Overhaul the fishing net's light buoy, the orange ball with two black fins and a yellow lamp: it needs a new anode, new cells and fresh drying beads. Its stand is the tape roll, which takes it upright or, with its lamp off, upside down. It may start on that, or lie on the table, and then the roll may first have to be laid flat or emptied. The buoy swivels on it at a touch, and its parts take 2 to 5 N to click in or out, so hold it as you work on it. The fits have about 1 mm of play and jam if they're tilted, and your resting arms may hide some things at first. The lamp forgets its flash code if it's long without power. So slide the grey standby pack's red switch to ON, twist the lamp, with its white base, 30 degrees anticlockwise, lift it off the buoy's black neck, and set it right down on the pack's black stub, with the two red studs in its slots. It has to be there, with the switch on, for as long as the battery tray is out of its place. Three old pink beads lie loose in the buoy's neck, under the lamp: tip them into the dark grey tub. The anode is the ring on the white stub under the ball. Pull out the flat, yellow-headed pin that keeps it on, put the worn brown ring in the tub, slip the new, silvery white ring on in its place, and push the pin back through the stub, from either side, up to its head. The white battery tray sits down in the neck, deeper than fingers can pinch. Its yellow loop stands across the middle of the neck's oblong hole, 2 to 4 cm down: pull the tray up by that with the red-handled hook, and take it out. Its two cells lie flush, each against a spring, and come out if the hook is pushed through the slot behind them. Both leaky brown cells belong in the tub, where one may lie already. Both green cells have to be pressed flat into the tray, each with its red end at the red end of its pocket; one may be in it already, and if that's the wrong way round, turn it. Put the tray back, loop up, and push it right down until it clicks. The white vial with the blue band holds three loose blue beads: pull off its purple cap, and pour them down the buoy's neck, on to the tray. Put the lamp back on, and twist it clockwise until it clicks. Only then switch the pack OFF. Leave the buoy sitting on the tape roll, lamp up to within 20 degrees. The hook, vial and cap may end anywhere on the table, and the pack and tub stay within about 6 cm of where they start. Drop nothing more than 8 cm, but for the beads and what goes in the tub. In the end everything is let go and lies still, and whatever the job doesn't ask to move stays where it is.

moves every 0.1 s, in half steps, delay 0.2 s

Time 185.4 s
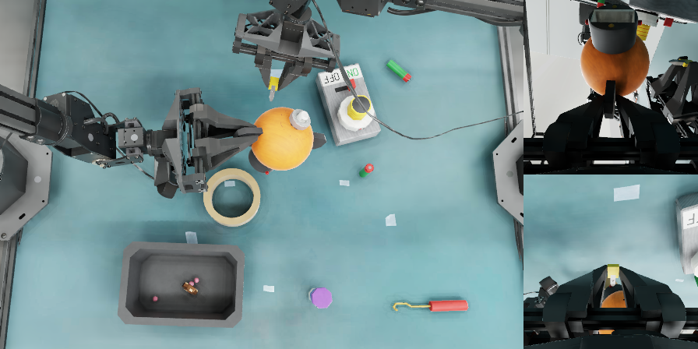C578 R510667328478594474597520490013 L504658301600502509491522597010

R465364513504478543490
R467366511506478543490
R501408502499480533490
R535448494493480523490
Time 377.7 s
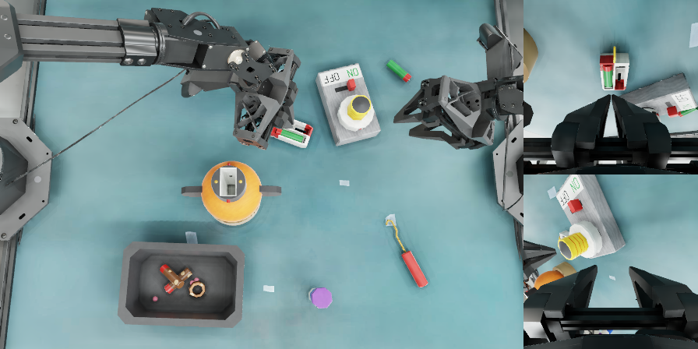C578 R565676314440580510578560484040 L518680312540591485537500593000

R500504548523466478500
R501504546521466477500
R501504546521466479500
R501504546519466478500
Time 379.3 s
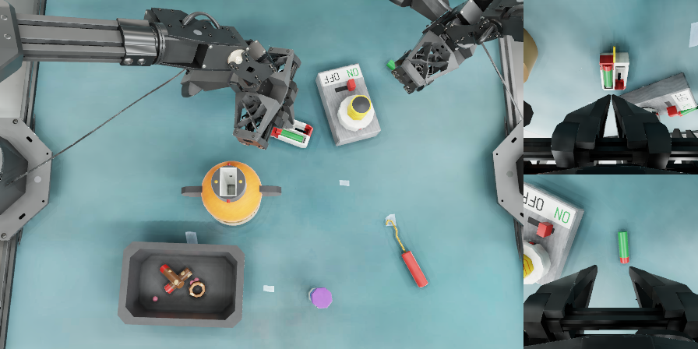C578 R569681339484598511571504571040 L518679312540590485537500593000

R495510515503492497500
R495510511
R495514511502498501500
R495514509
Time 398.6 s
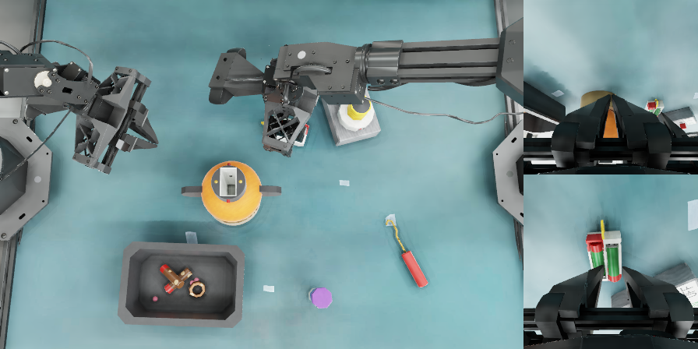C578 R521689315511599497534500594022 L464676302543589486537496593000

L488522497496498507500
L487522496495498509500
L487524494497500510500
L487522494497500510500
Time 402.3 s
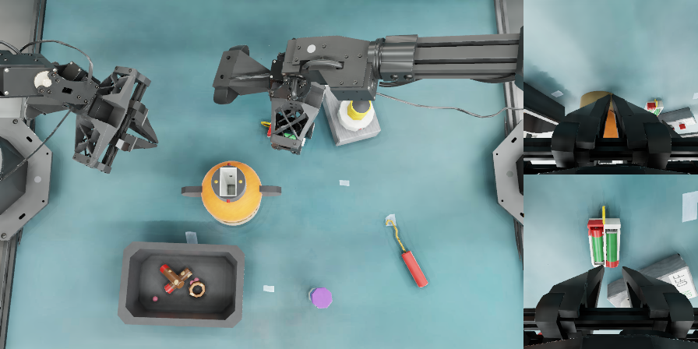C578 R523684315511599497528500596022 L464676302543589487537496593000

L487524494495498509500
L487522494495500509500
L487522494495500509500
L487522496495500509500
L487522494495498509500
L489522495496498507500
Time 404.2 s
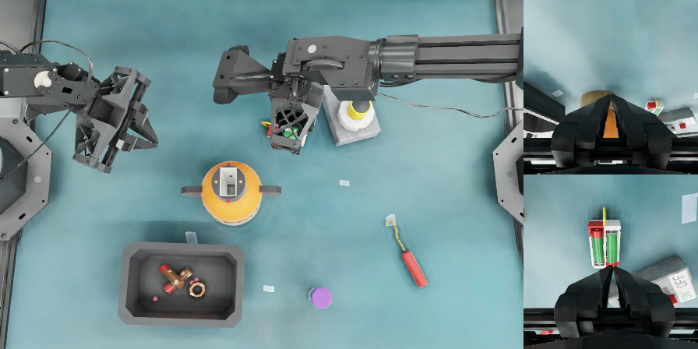C578 R522684315509600497528500596000 L464676302544589486537496593000

R505530497 L487522494495500509500
R505530497 L487522496496500507500
R503532497 L487522494496500507500
R503532497 L487522494495498509500
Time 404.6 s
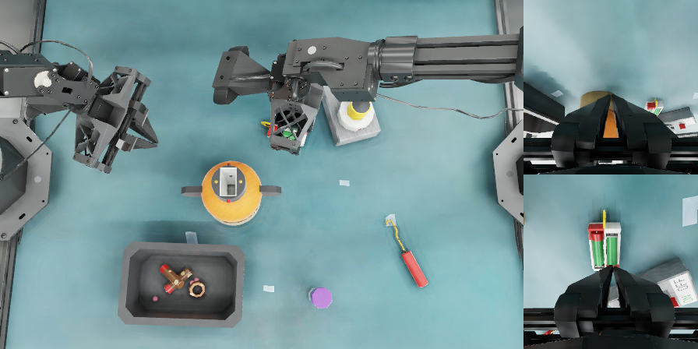C578 R522686315508600497528500596000 L464676302543589487537496593000

R505532497 L485524494495498509500
R505532497 L487522494495500509500
R503532497 L487522494495500509500
R503532497 L487522494495500509500
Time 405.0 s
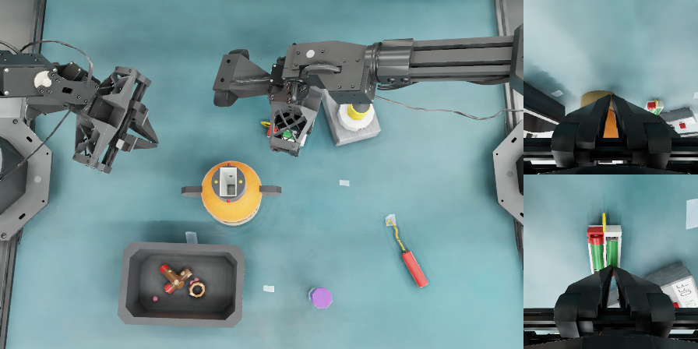C578 R522688315508600497528500596000 L464676302544589486537496593000

R505532497 L487522494495498509500
R505534497 L489522495496498507500
R507530496 L488522497496498507500
R507528496 L487522494495500509500
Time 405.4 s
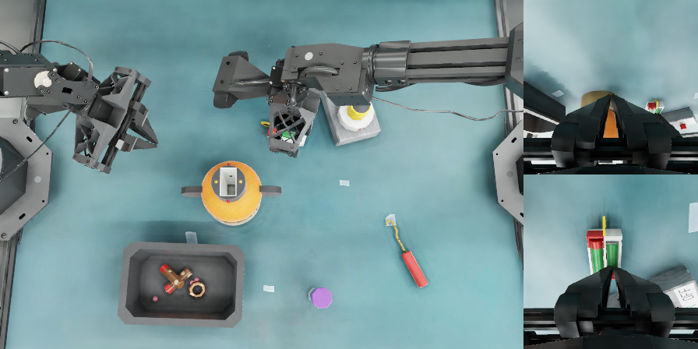C578 R521689315508600497528500596000 L464676302543589486537496593000

R507526496 L487524494495500509500
R500500500500500500500 L487522496497500510500
L487522494497500510500
L487524494495500509500
L489522495496498507500
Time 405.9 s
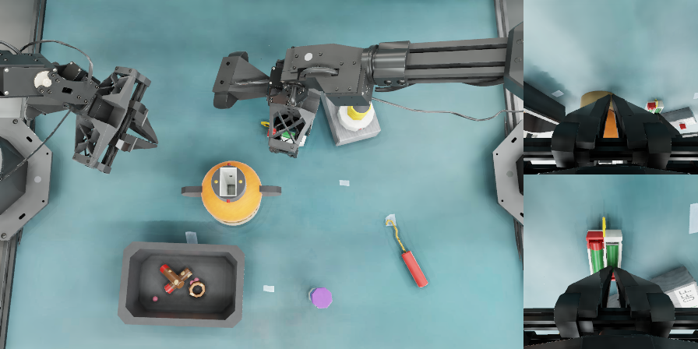C578 R521689315508600498528500596000 L463676302543589487537496593000

L489522495496500507500
R500478500500500500540 L490516493506510502540
R502456499501500498540 L490510491516520494540
R487442500499500496540 L491506489524526490529
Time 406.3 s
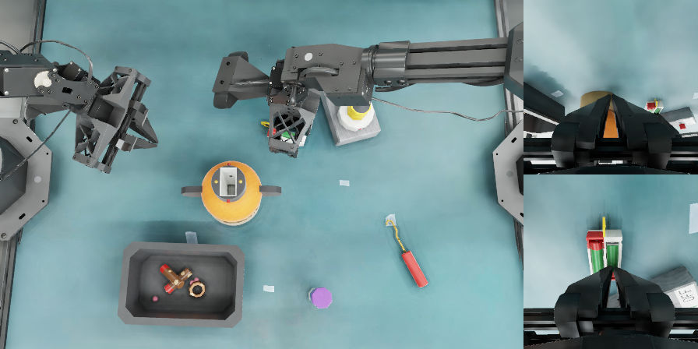C578 R522689315509600497528500596011 L464675303544589487538494592010

R470440502498500493525 L490506485526530491510
R454466501496498486512 L489504486528530491500
R446500499494498479500 L491506487528530491500
R459534496494498484500 L491506487528530491500
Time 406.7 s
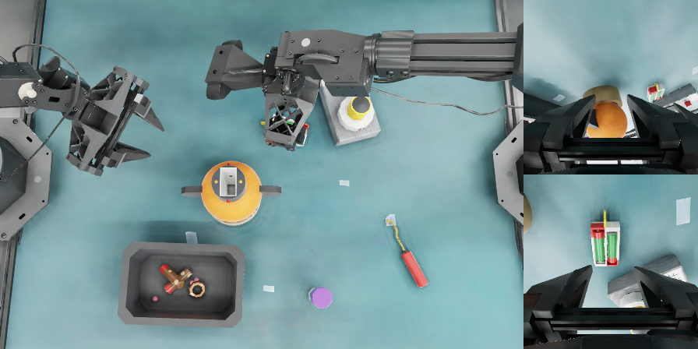C578 R517679316514599496528500596056 L464672302553584496552471580039

R479552494497498491500 L491506489528530490500
R489540495 L491508489528530490500
R491522495 L493508489528528491500
R493510496 L493506488529528492500
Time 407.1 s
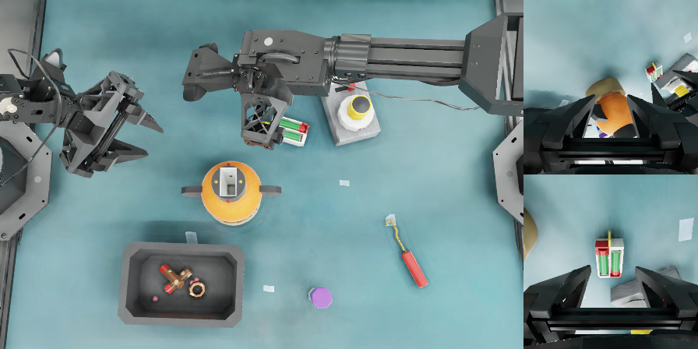C578 R514685315520598494528500596056 L465669301562579501560453564039

R493508496 L493506488531528493500
R495508496 L493508488531528493500
R495508496 L496510486533528495500
R495508496 L497512489533528495500
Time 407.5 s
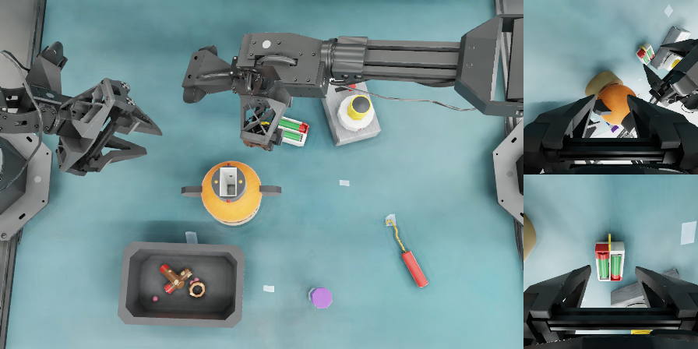C578 R514685315520598494528500596056 L465665300571570506563434540039

R495508496 L498512485535530496500
R495508496 L494520484530528498500
R495506496 L492526479526528504500
R495504496 L488530478525528505500
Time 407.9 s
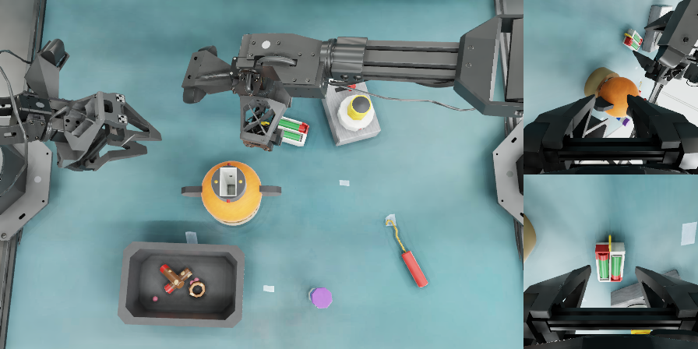C578 R514685315520598494528500596056 L466663298576564507562424518039

L488530478525528507500
L504512493528520496500
L519494508530512484500
L514500502531516488500
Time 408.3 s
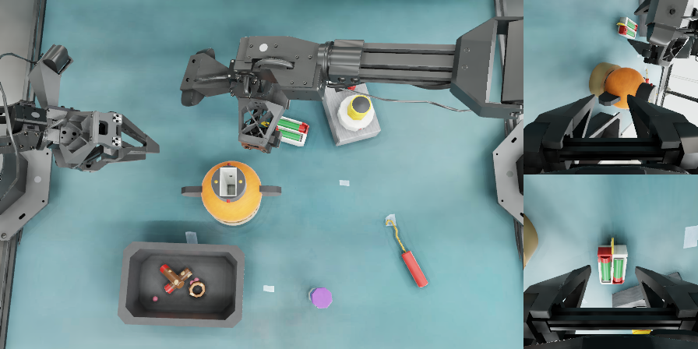C578 R513686315520598494527500596056 L466662295579561506561421497039

L502520486531524501500
L497536476531528509500
L496540472532530512500
L498538472533530508500
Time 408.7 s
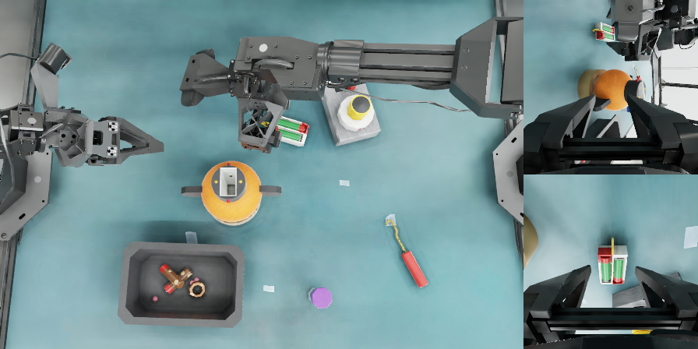C578 R513686315520598494527500596056 L468659295585552507552418476039

L499534475536528506500
L501532475539528503500
L502532478539528503500
L502534480536526504500
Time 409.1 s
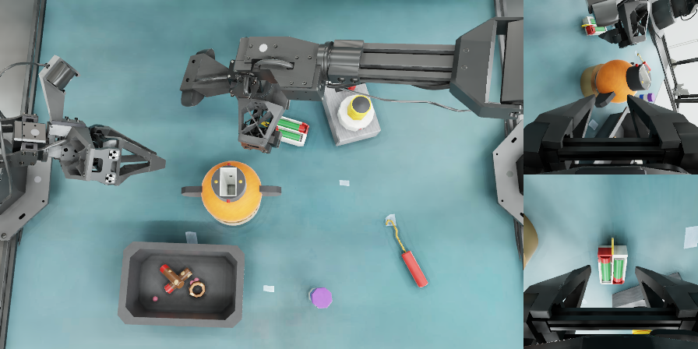C578 R513686315520598494527500596056 L469660291587549504544425450039

L500536479538526505500
L500538479541526504500
L499540481541526504500
L499540483540526506500
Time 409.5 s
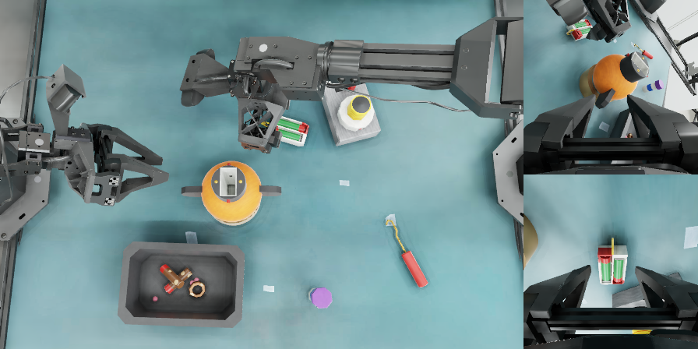C578 R513686315520598494527500596056 L471661288589545502533438428039

L496542484540526506500
L496546484542526506500
L496548486542524506500
L494548486539524508500
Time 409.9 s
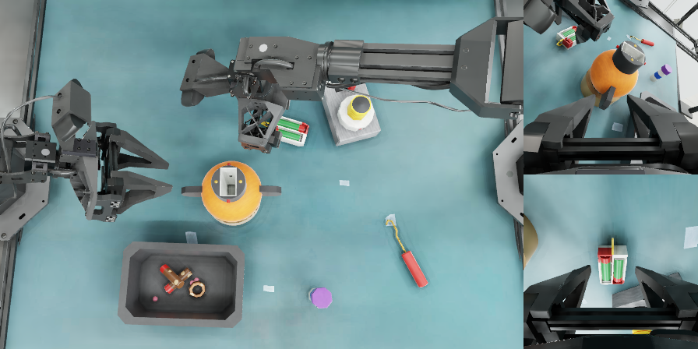C578 R513686315520598494527500596056 L473664286590543500520457412039

L493546488535520508500
L490542491529516509500
L490542491527516508500
L490544493527516508500
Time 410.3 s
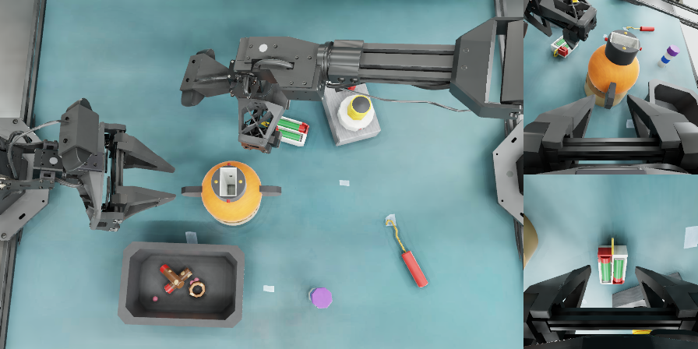C578 R513686315520598494527500596056 L474667284590543498509477403039

L490542491529518507500
L488536492519512508500
L487530494510506507500
L487528496504504507500
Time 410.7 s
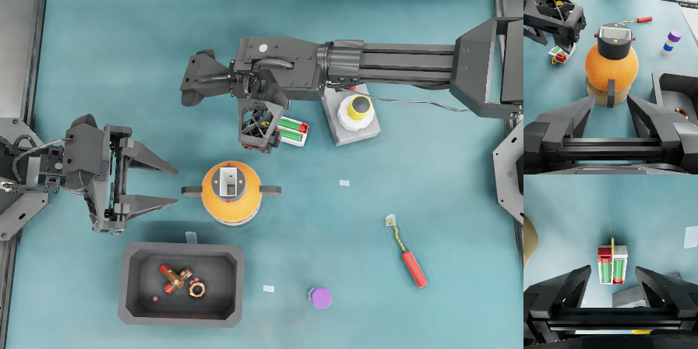C578 R513686315520598494527500596056 L474669283590543497502491400039

L486528498503502509500
L485528500503502509500
L485528500502502509500
L486526498502502509500
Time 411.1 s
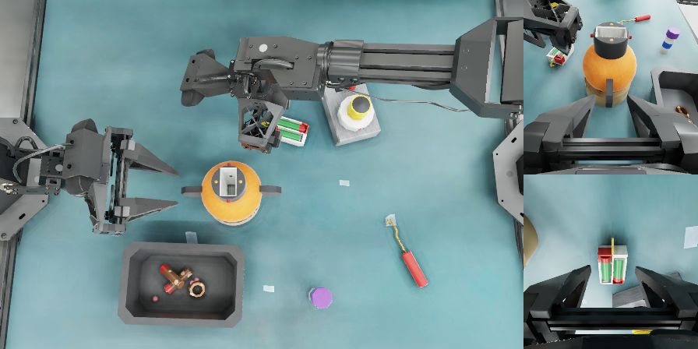C578 R513686315520598494527500596056 L474670283590543497501492400039

L485528500502500509500
L487526502502500509500
L485528500503502509500
L485528500503502509500
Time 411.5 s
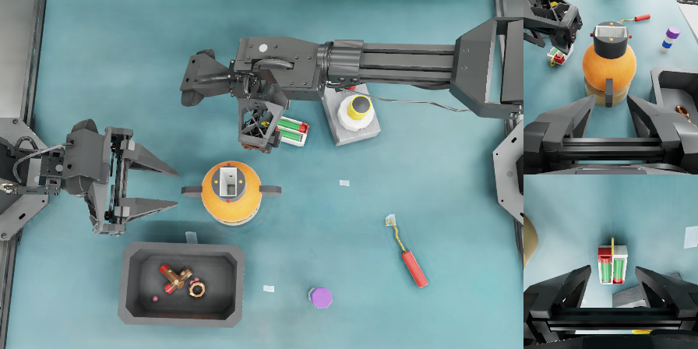C578 R513686315520598494527500596056 L474670283590543497501492400039

L485526500503502509500
L485526500503502509500
L487526500502500507500
L487524500502500507500
L488524499502502507500
L486526498503502509500
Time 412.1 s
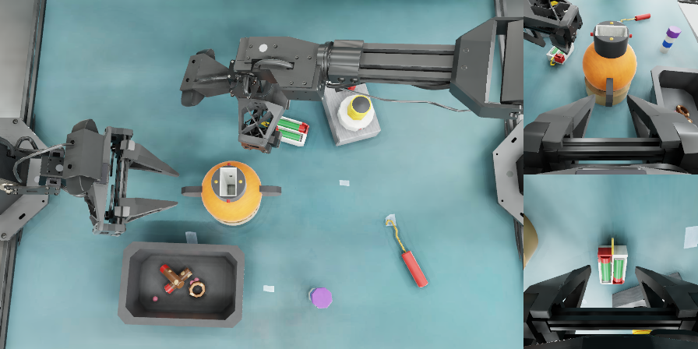C578 R513686315520598494527500596056 L474670283590543498501492400039

L485526500503502509500
L485526500502502509500
L486524498502502507500
L487524500502502507500
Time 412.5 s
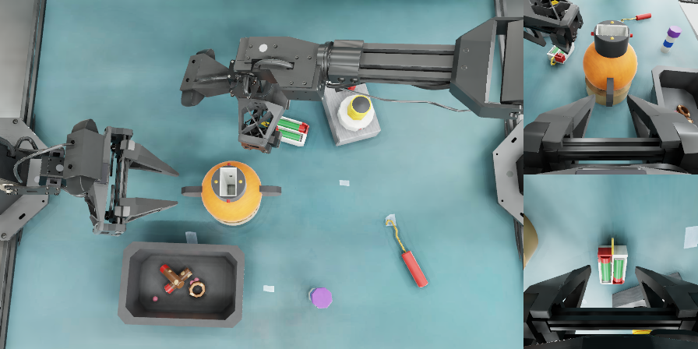C578 R513686315520598494527500596056 L474670283590543497501492400039

L485526500502502509500
L485526502502500509500
L487526502502500509500
L486526504502500509500
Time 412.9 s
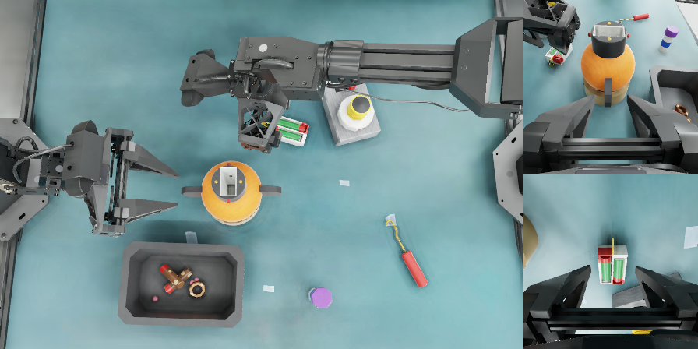C578 R513686315520598494527500596056 L474670282590543497500492400039

L485526502502500509500
L485526502502500509500
L487524502502500507500
L487524502502500507500
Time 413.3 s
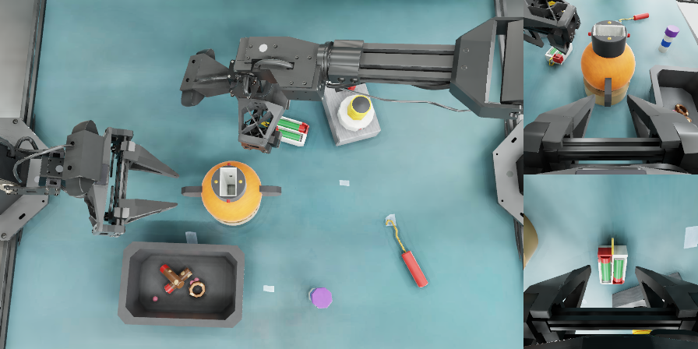C578 R513686315520598494527500596056 L474670282590543497500492400039

L487524502502500509500
L487526502502500509500
L487526502502500509500
L487524502502500507500
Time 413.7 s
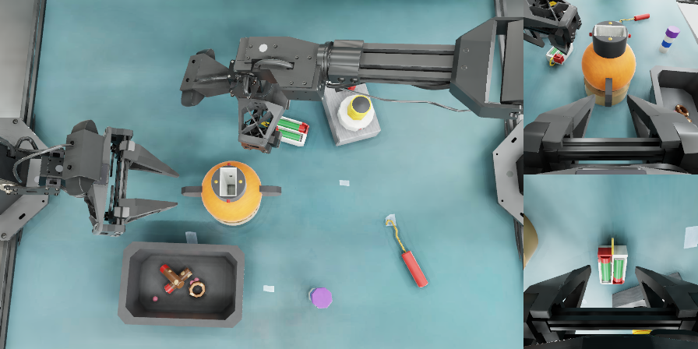C578 R513686315520598494527500596056 L474670282590543497500492400039

L487526502502500507500
L487526502502500509500
L485526502503502509500
L485528502503502509500
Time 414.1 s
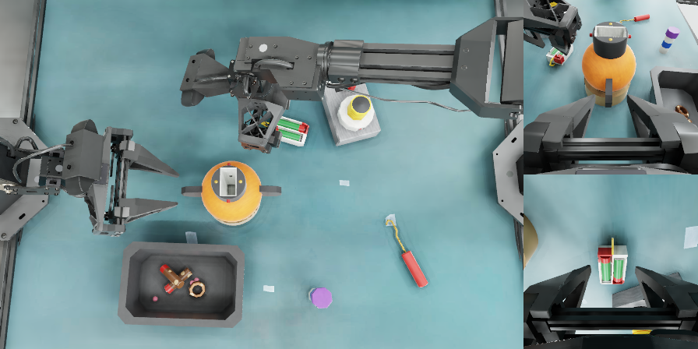C578 R513686315520598494527500596056 L474670283590543497500492400039

L487524500502500509500
L487524502502500509500
L487524502502500507500
L489524503502500507500
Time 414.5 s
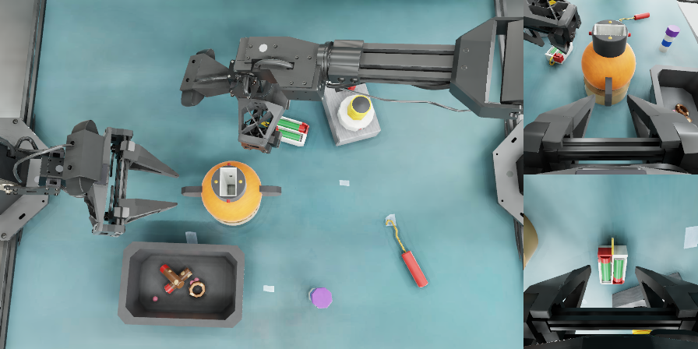C578 R513686315520598494527500596056 L474670283590544497500492400039

L487524502502500507500
L487526502502500509500
L487526502502500509500
R500508500 L487526502502500509500
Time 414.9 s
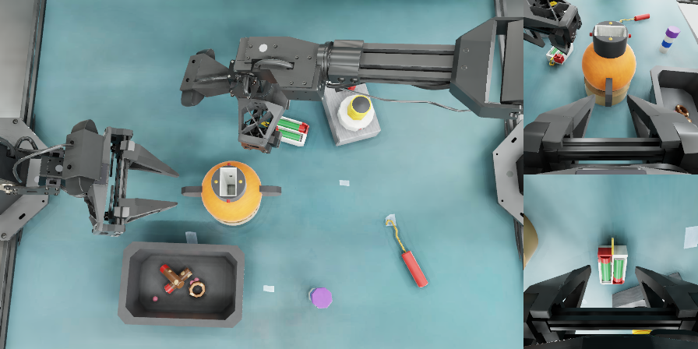C578 R513686315520598494527500596056 L474670283590543497500492400039

R499512502 L487526502502500509500
R501520498 L487524502502500507500
R502522499 L487524502502500507500
R504518499 L487526500502502509500
R507520498 L485528500503502509500
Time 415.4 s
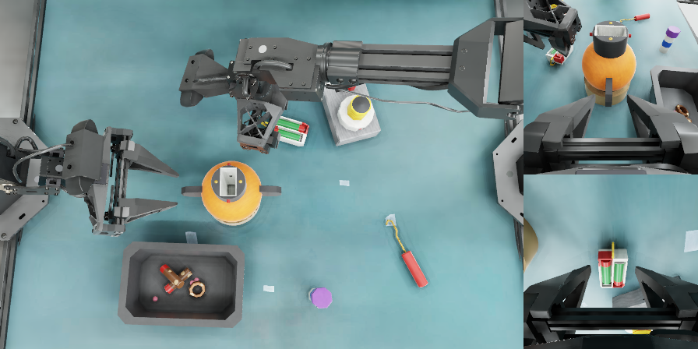C578 R512688315519598494527500596056 L474670283590543497501492400039

R509522498 L487526502503500509500
R509520498 L487526502502500509500
R509520498 L487526500502500509500
R509522498 L487524502502500507500
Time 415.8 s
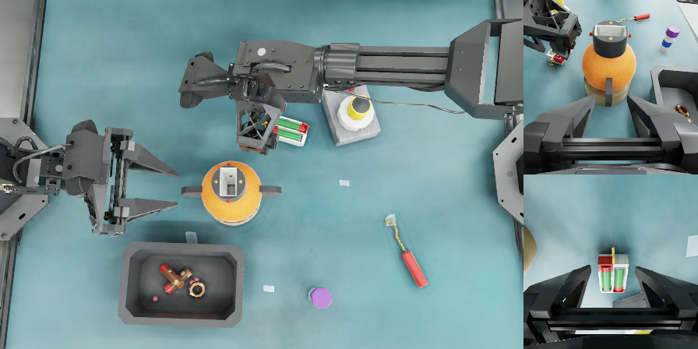C578 R512689315519598494527500596056 L474670283590543497500492400039

R509522498 L487524500502500507500
R509516498 L487526500502502509500
R509512498 L485526500503502509500
R509508497 L487526500502502509500
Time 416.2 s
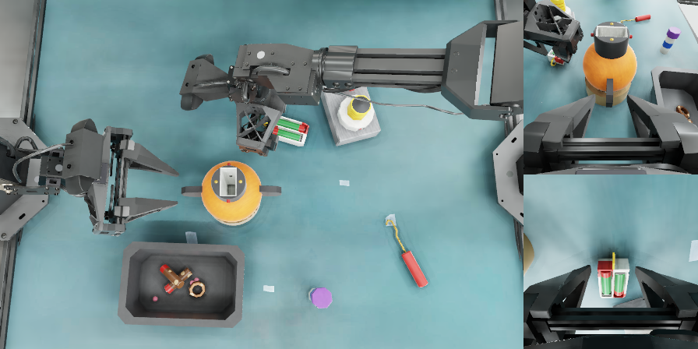C578 R512691315519598494527500596056 L474670283590543497500492400039

R509508497 L487526500502500509500
R509508498 L487524502502500507500
R509508498 L487524502502500507500
R509508498 L487526502502500509500
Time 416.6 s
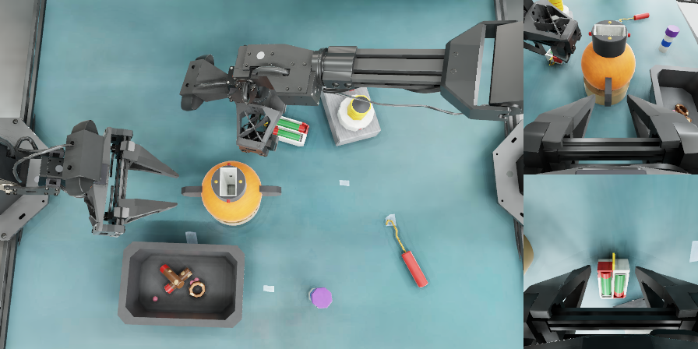C578 R512691315519598494527500596056 L474670283590543497500492400039

R507506498 L487526502503500509500
R504504499 L487526500503502509500
L487524500502502507500
L487524500502502507500
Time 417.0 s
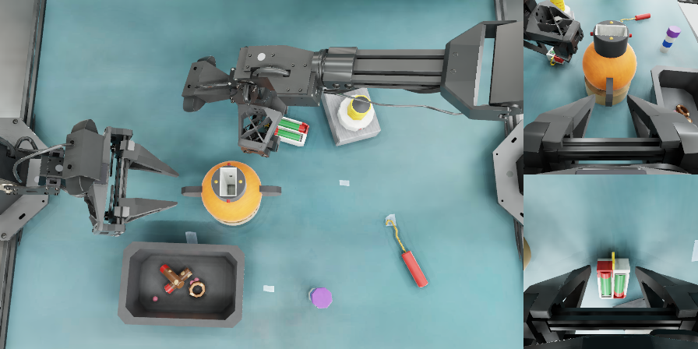C578 R513692315520598494527500596056 L474670283590543497501492400039

L487524500502500507500
L487526502502500509500
L487526502502500509500
L487526502502500509500
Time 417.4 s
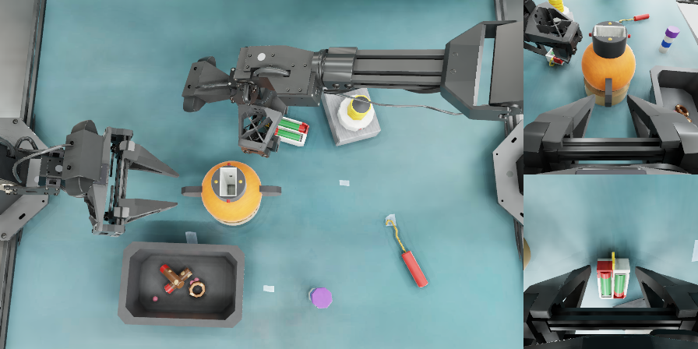C578 R513692315520598494527500596056 L474670283590543497500492400039

L487526500502500509500
L487526502502500509500
L487526500502500509500
L487526500502502509500
L487526500502502509500
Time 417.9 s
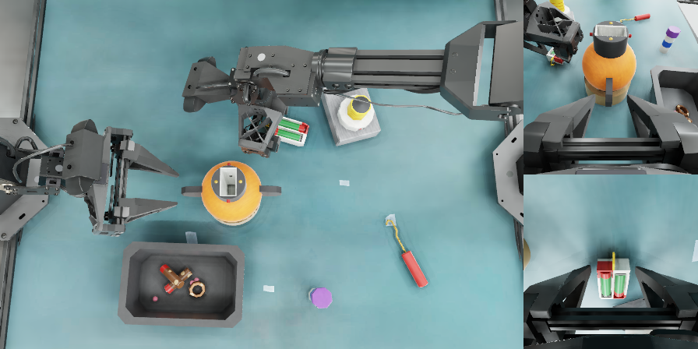C578 R513692315520598494527500596056 L474670283590543497501492400039

L487526500502500509500
L487526502502500509500
L487524502502500507500
L487524502502500507500
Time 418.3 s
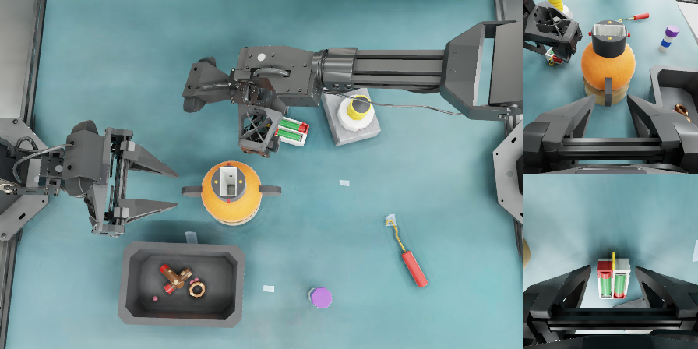C578 R513692315520598494527500596056 L474670282590543497500492400039

L487526502502500509500
L487528502503500509500
L487526502503500509500
L487526500503502509500
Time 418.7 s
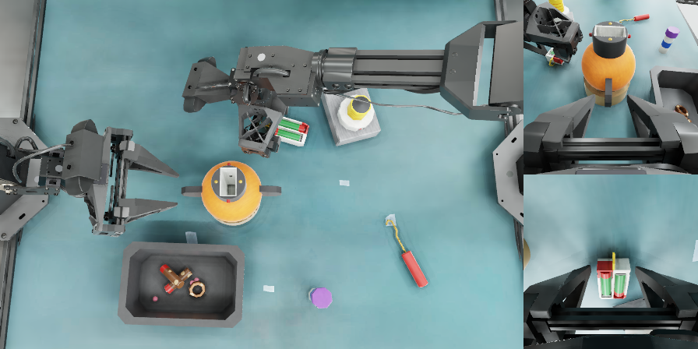C578 R513692315520598494527500596056 L474670283590543497501492400039

L487526500502502509500
L487524500502502507500
R500500500500502500460 L487524500502500507500
R500500500500502500460 L487524502502500507500
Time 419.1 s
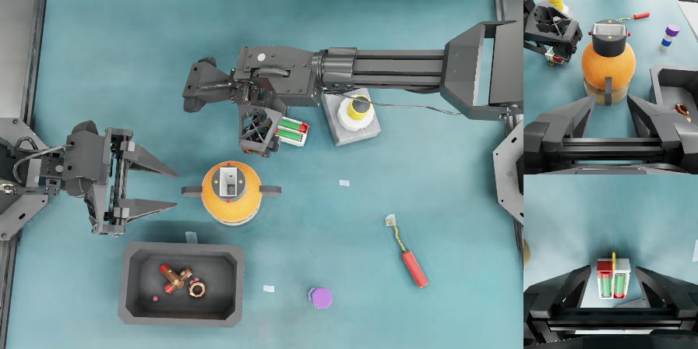C578 R513692315520598494527500596056 L474670282590543496500492400039

R501500498500502500460 L487526502502500509500
R500500500500500500464 L487526502502500509500
R500500500500500500464 L487526502502500509500
R500500500500500500464 L487526502502500509500
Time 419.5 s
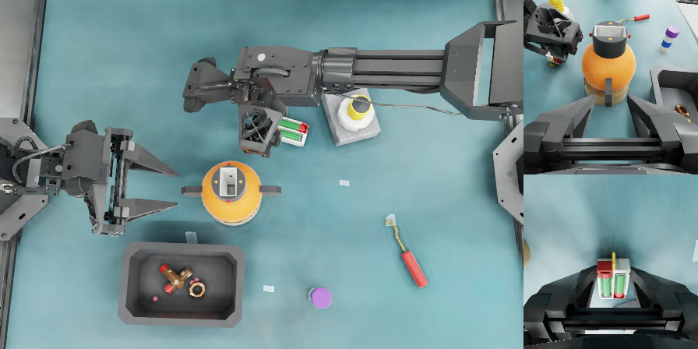C578 R513692315520598494527500596037 L474670282590543497500492400039

L487526502502500509500
L487526502502500509500
L487524502502500507500
L487524502502500507500
L487526502502500509500
L485528502502500509500
L487526502502500509500
L487526502502500509500
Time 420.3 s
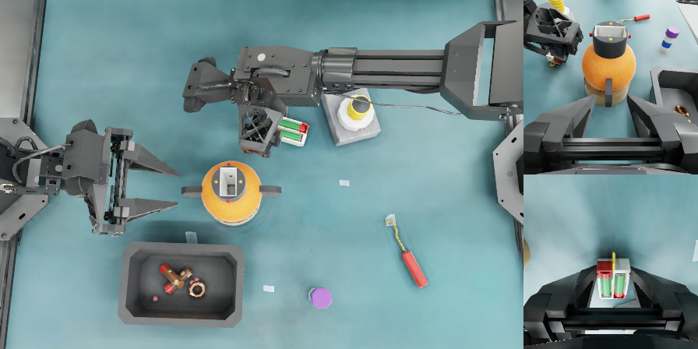C578 R513692315520598494527500596037 L474670283590543497500492400039

L487526502502500509500
L487526500502502509500
L487526500502502509500
L489522503502500507500
L491520503502498507500
L491518503502498507500
L491518503
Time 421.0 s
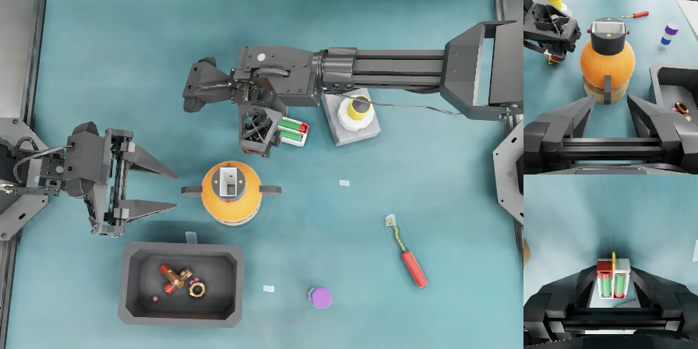C578 R513692315520598494527500596037 L474671283590544497501492400039

L490516499
L492514498
L492514500
L492512498
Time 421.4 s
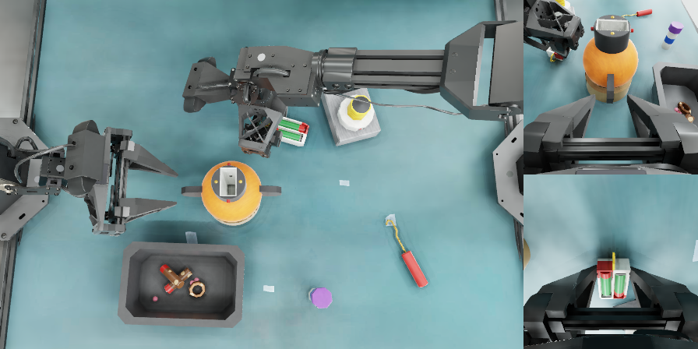C578 R513692315520598494527500596037 L473671283589545498501492400039

L492514498
L492514498
L492512498
L492514498
L492514498
L492514498
L501522498505504504500
L509530498507504506500
L517532499507502506500
L525528501
L518520501
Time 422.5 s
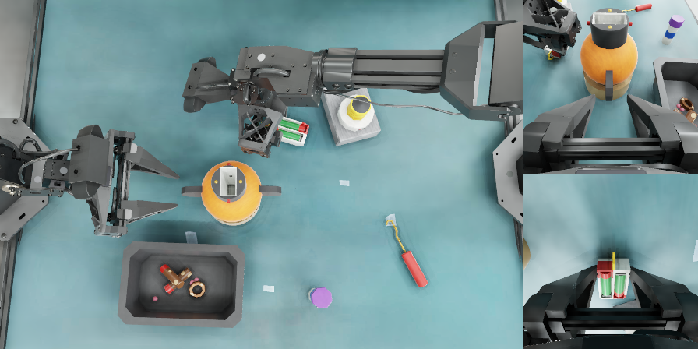C578 R513692315520598494527500596037 L474674282588547497500495400039

L518518503
L518518503
L518516503
L512514503
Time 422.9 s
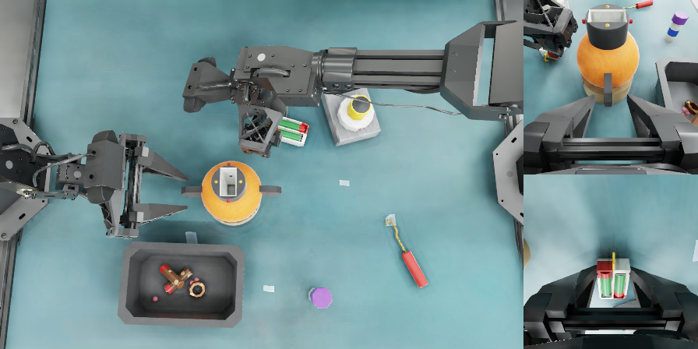C578 R513692315520598494527500596037 L478676282588547497499496400039

L512514503
L512514503
L513514504
L513516504
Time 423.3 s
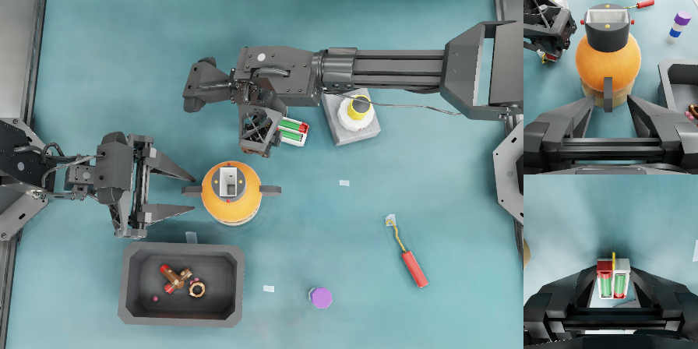C578 R513692315520598494527500596037 L480677282588547497499496400039

L509514505
L505510504
L501508502
L501508504
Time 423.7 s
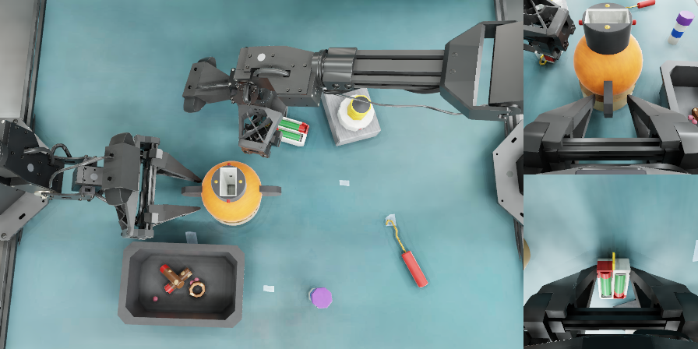C578 R513692315520598494527500596037 L482678282588547497499496400039

L501510504
L501508502
L501506502
L499508504
L499508504
L499508504
L499508504
L499508504
L499506502
L500504500
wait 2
